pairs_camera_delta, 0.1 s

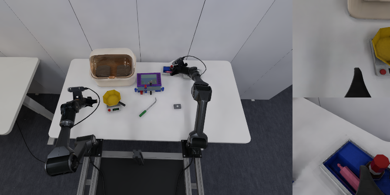R 216 -239 1266, -49 -28 83, 79 -55 28, 33. L -363 16 954, -4 -15 99, 100 -9 3, 45. Camera 1079, -2 -45 -89

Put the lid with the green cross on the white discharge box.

R: position x=+31 y=+0 z=-38 rotation rx=-1.0 ry=+3.2 rz=+5.8 grip=+1 | L: grip=+1
